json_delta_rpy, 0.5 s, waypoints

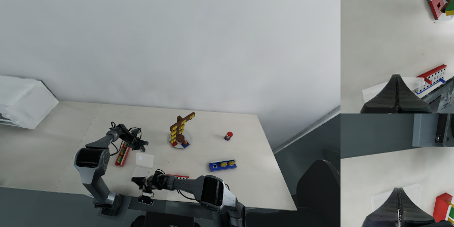R 101 180 47, 3 48 -88, 7 88 48, 1. L 291 205 99, -5 -50 -87, -6 -86 50, 1. Camera -56 18 917, 63 4 -78, 10 -100 2

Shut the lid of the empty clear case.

{"right": {"position": {"x": 1.8, "y": 19.8, "z": -24.0}, "rotation": {"roll": -0.2, "pitch": -0.2, "yaw": 0.1}}, "left": {"position": {"x": -1.4, "y": -13.8, "z": -25.3}, "rotation": {"roll": 0.0, "pitch": -0.1, "yaw": 0.0}}}
